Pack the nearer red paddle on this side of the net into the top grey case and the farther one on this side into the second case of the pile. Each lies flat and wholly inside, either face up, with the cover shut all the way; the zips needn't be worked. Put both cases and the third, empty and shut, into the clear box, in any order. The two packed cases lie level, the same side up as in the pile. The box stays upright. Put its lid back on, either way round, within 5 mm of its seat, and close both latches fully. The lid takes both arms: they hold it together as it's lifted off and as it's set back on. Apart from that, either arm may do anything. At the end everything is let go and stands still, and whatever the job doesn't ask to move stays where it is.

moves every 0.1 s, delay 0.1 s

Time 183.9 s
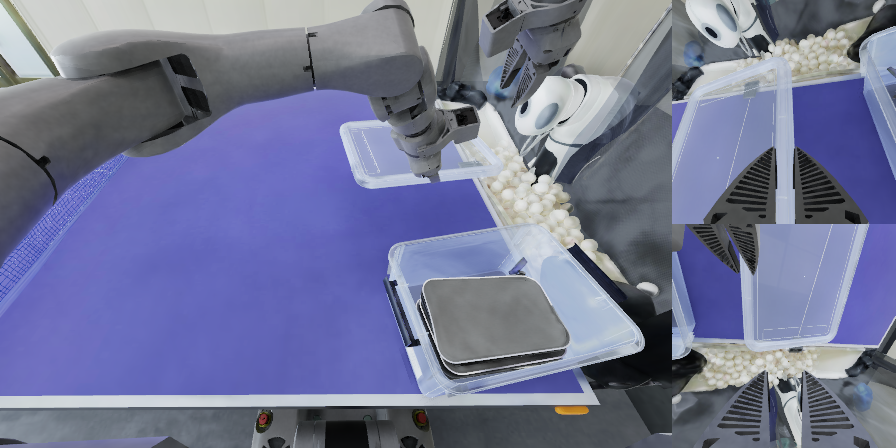C549 R592561395528586542476464590043e608477285 L561604383543579543514541410022e448519319 E500549

B495499501
B490499501
B485498501
B481498501
B479497501
B479497501
B478496501
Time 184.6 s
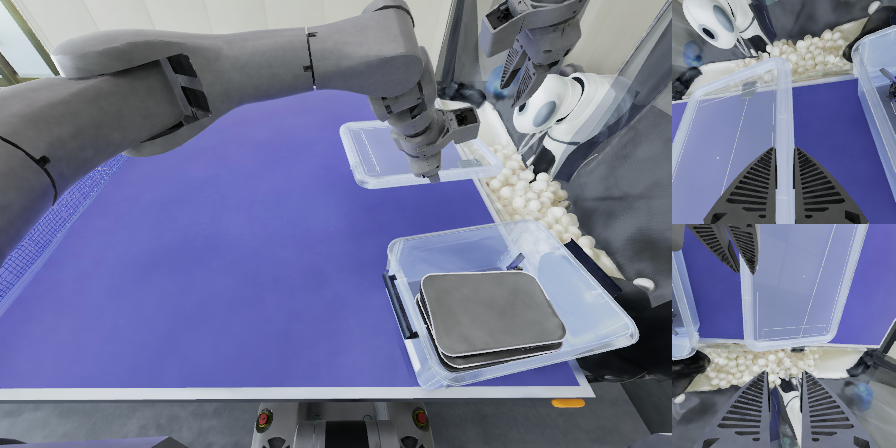C549 R593560394529586541477464591043e608476284 L563603382544579542513541410022e449518320 E500549

B478496501
B478496501
B478496501
B478496501
B478496502
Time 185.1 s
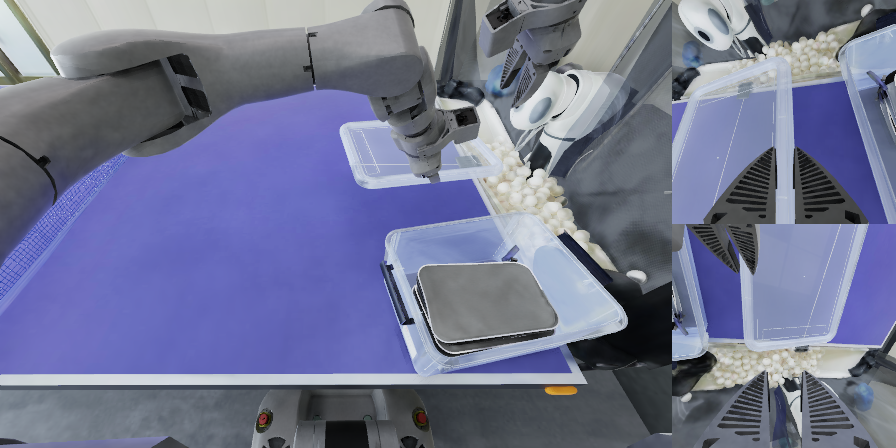C549 R594559395528586542477464590043e610474285 L564602383544579543513541410022e450516321 E500549

B478496502
B478496502
B478496501
B478496501
B478496501
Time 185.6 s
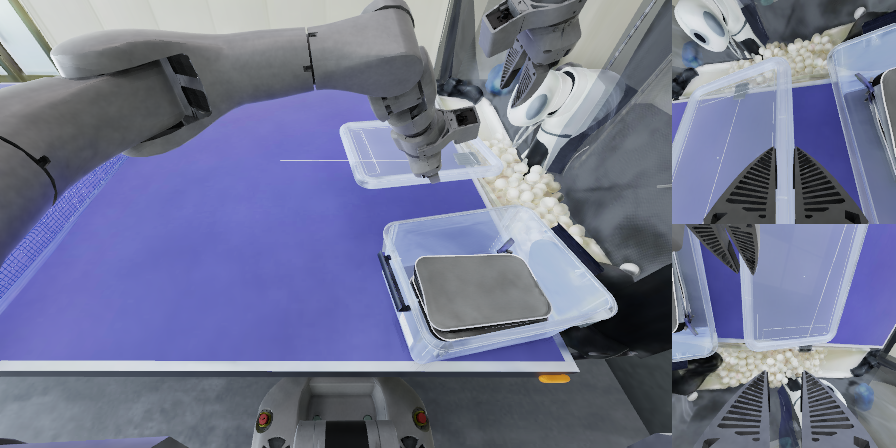C549 R589563392529586541478464591043e604479282 L559606380544579542513541410022e445521319 E500549

B478496501
B478496501
B478496502
B478496502
B478497502
